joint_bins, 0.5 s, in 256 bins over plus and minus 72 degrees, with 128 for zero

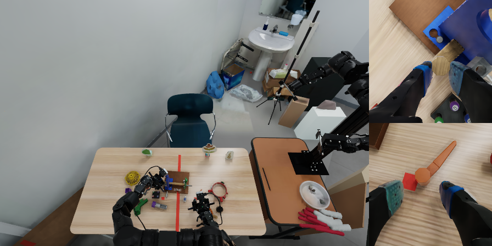R joints -6 28 -32 81 30 -12 -14, 281 -150 29, 69 14 -70, 20 -98 0, 36. L joints -47 -26 68 49 -45 -23 34, 386 90 61, 32 -36 -88, -76 -64 -2, 18. Camera -68 -62 1273, 62 0 -78, -1 -100 -1

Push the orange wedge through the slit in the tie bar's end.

134 124 127 119 128 130 130 87 128 128 128 128 128 128 128 0
